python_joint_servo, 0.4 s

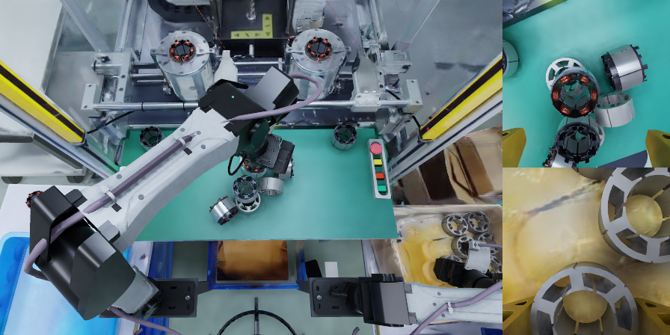R joints -90 142 59 -2 -23 -77, 66 -566 37, 40 -8 -91, -22 -98 -1, 60. L joints -41 101 86 -62 -1 -19, 289 -13 357, 19 -13 -97, -37 -93 5, 85. Camera 45 -3 944, 34 1 -94, -1 -100 -1
right.servo_j([-1.578, 2.481, 1.024, -0.029, -0.400, -1.339])
right.gripper.move(0.060)
left.servo_j([-0.714, 1.768, 1.503, -1.084, -0.019, -0.334])
left.gripper.move(0.085)

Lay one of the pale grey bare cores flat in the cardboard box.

right.servo_j([-1.573, 2.494, 1.023, -0.013, -0.384, -1.335])
right.gripper.move(0.019)
left.servo_j([-0.712, 1.771, 1.471, -1.078, -0.060, -0.356])
left.gripper.move(0.086)
